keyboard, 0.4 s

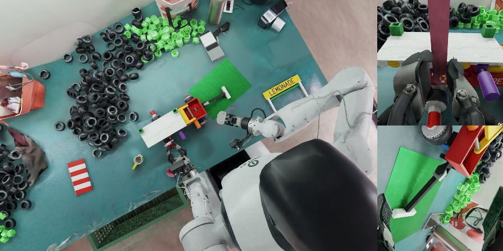R 161 1154 83, -75 62 22, -62 -78 7, 110. L -84 1131 -40, -52 -5 86, 86 -2 52, 15. Camera 1265, 0 100 4, 100 0 0

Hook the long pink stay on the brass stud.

R> x1 L> d2 f16 s4 k2 x15
